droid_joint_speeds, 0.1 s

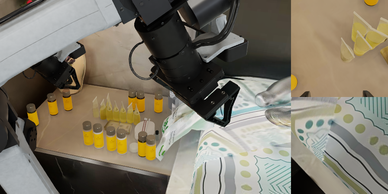R joints -12 76 99 -83 -7 -11, 276 -185 315, 51 2 -86, 3 -100 0, 98. L joints 50 51 40 -46 21 31, 195 290 143, 61 17 -77, 24 -97 -2, 37. Camera -34 -539 615, 42 74 -53, 87 -49 0

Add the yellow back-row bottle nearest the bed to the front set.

[0.00, 0.00, 0.00, 0.00, 0.00, 0.00, 0.00, -0.30, 0.50, 0.23, 0.23, 0.31, 0.30, 0.61]
